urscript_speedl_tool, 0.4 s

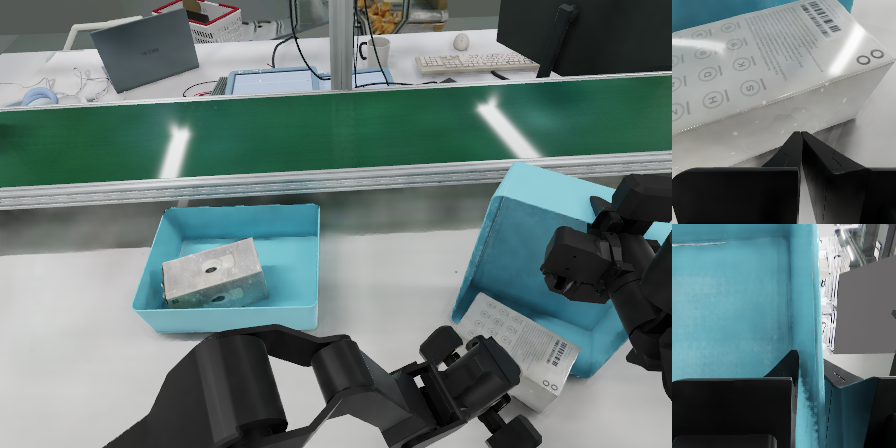R 322 408 381, 10 10 99, 7 -99 9, 1. L 220 650 247, 65 63 42, 51 4 -86, 0. Camera 715, -2 75 66, 100 3 0

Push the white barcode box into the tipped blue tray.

speedl(in_tool([-0.002, 0.000, 0.000, 0.00, 0.00, 0.00]), a=5) # right
rq_move(255) # right
speedl(in_tool([-0.024, -0.005, 0.045, 0.00, 0.00, 0.00]), a=5) # left
rq_move(255) # left
